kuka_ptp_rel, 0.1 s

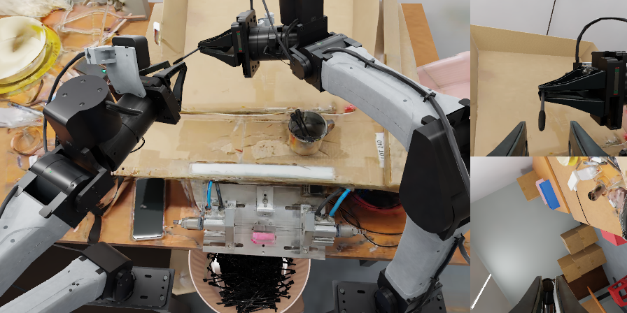R joints 29 107 88 0 -51 99, 387 100 349, 14 97 -20, -42 -12 -90, 10. L joints -28 45 43 -4 -8 -15, 294 143 385, 94 -33 -11, -30 -92 25, 30. Camera -81 -4 778, 48 7 -87, 7 -100 -4

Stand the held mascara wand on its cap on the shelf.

R: GRIP(4.6)
L: PTP_REL {A1 -0.18, A2 0.66, A3 0.23, A4 0.11, A5 -0.24, A6 0.08}
L: GRIP(30.0)
